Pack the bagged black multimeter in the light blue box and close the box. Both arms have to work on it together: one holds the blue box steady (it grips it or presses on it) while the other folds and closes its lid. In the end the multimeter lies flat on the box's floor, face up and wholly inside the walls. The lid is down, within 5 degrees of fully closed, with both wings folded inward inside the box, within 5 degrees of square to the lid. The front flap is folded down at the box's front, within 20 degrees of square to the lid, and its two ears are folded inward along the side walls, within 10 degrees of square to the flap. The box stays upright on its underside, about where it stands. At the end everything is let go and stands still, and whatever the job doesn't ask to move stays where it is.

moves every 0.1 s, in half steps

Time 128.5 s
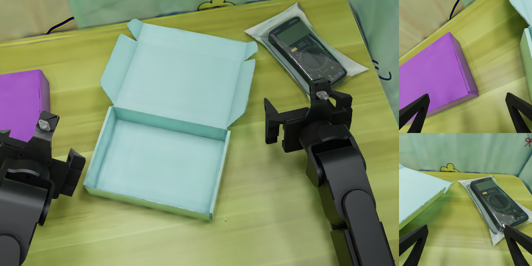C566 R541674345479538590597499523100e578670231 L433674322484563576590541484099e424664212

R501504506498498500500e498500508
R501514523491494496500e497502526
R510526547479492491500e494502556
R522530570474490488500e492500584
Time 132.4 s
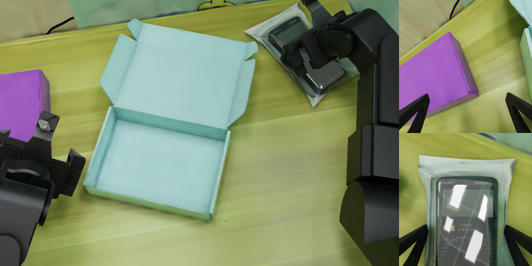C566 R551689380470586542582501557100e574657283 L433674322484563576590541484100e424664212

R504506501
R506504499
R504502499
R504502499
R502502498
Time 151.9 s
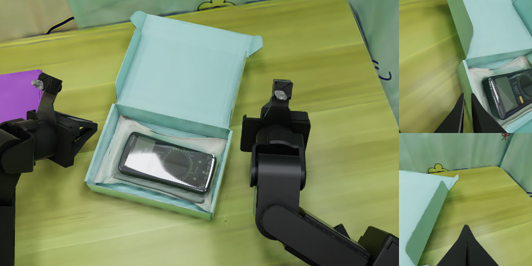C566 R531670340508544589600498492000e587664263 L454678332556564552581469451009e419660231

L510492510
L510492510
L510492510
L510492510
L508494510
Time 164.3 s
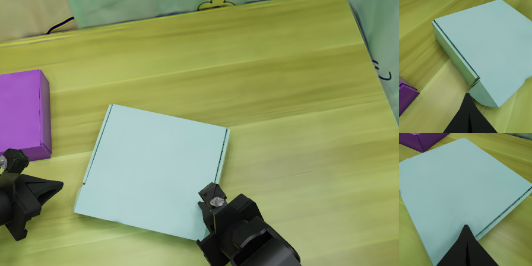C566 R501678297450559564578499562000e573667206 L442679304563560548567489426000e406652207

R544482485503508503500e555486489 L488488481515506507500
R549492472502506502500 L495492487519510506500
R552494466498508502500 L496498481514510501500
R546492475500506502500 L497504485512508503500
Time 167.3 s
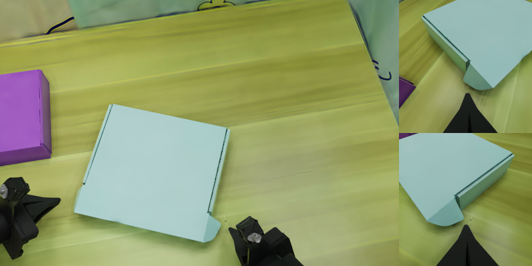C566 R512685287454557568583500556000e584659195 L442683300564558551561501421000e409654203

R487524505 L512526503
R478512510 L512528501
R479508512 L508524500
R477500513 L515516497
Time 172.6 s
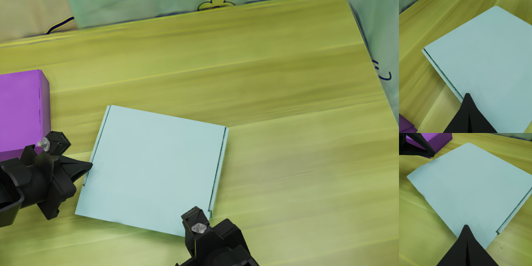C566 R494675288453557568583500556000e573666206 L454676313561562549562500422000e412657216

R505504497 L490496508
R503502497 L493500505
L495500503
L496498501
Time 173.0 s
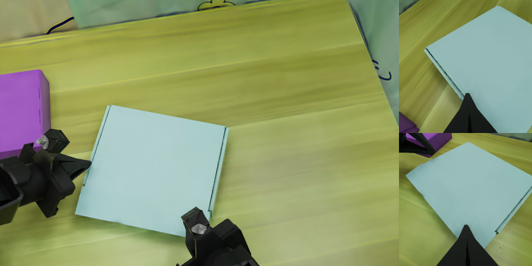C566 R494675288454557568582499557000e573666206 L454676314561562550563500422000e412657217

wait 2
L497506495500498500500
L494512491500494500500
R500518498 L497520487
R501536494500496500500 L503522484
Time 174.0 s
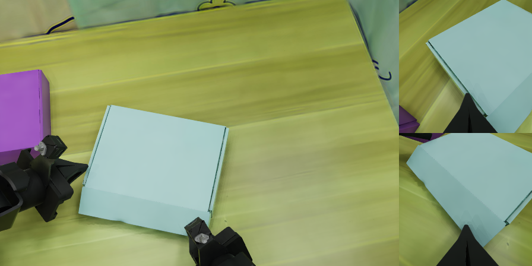C566 R495685287452558566580499559000e579666207 L452679313559562552565502424000e413658215

R500520518 L504512489
R502520519 L504512489
R506516520 L504512489
R506512522 L504512489
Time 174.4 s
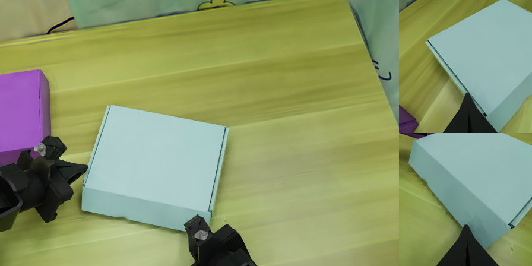C566 R494688289451558566580500560000e579666209 L452680313559561552565502424000e413658214

R505510524 L504510491
R506506522 L506510493
R504506519 L506510493
R504504521 L503508495
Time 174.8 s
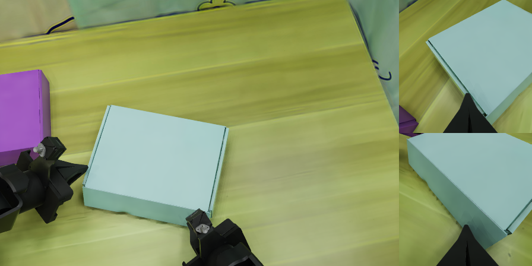C566 R495689291451558566580499560000e579667211 L452680313559561553566501425000e413658214

R504504521 L501508494
R505500515 L501508494
R504500511 L503506495
R502500509 L501506494
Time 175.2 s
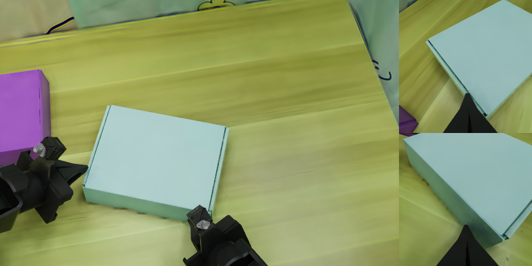C566 R495689292452558566580499560000e579667212 L452680313559561553566501425000e413658214

R502500509 L503506495
R502500509 L503506495
R502500509 L503506495
R503498507 L501506494
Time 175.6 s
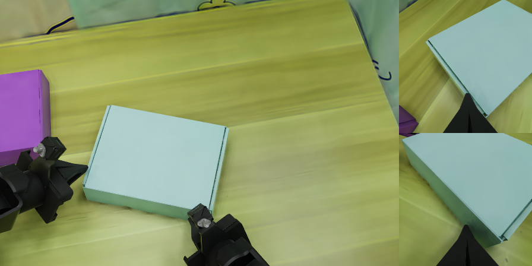C566 R495689293452558566580500559000e579667213 L452680313559561553566501425000e413658214

R501498504 L501508494
L503506495
L501508494
L503506495
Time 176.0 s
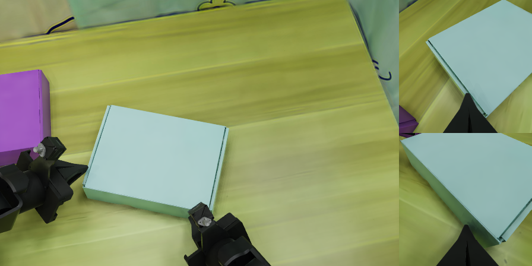C566 R496689293452557566581500559000e579667212 L452680313559561553566501425000e413658214

L503506495
L503508495
R500490480 L499490496498502500514
R502480460 L495472497498502502505
R505468446500500500514 L491462492500502502515
R505458440500498502514 L488450491506502501511
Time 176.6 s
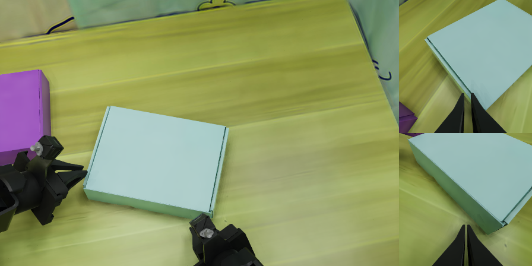C566 R497687288452558566581499559008e580666208 L451678311559563550565498424012e412657213

R510450455502498502529 L486446489508502502525
R514448464502500500519 L486452487506500501519
R513448466502500500527 L486450489506500501526
R510448463501500504519 L486450489506502499518
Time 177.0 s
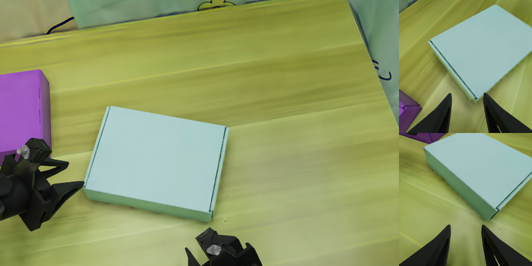C566 R499679281452558566581499559044e582663203 L449672308560563550565498424045e409654211

R507466475502500502510 L491460496506502501509
R503482486 L492476500
R501490494 L501478504506500499500
R499490494 L499480504
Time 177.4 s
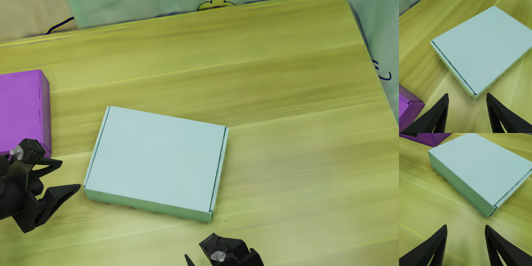C566 R500677280452558566581500559049e583662201 L448670307559564550565499424049e407653210

R499490494 L499480504
R499490494 L501480504
R499494494 L499484504
R501498496 L499488504
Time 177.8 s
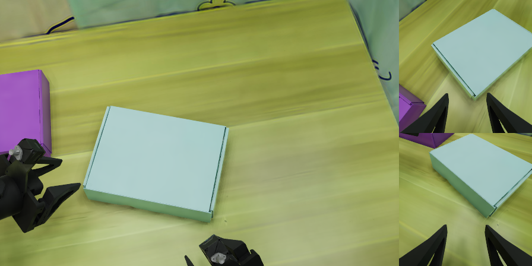C566 R500676279452558566580499559049e583662200 L448669307559563551565500424049e407653210

L497490503
L499494504
hold
hold
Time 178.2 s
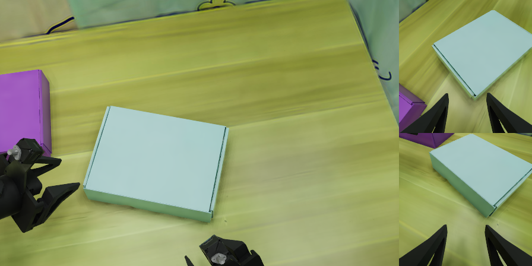C566 R500676279452558566581500559049e583662200 L448669307559562551565500424049e407653210

hold
hold
hold
hold
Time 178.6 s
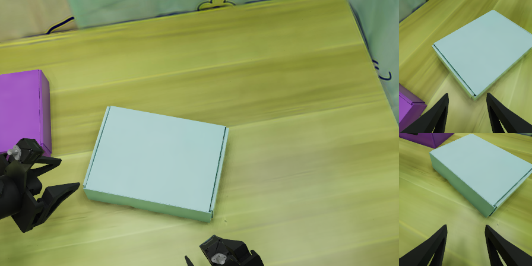C566 R500676279452558566581500559049e583662200 L448669307559562551565500424049e407653210

hold
hold
hold
hold
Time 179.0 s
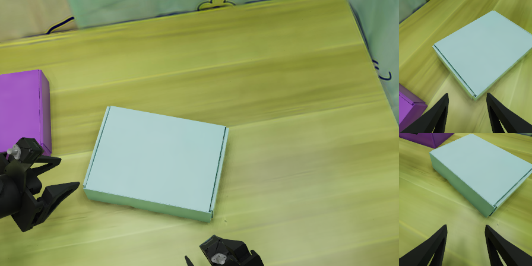C566 R500676279452558566581500559049e583662200 L448668307559562551565500424049e407653210

hold
hold
hold
hold
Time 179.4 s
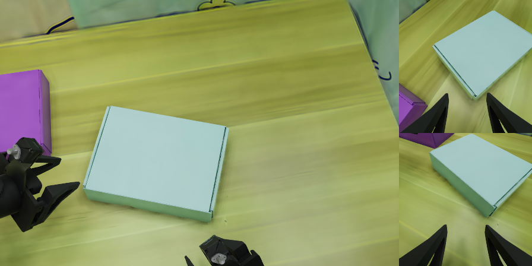C566 R500676279452558566581500559049e583662200 L448668307559562551565500424049e407653210

done
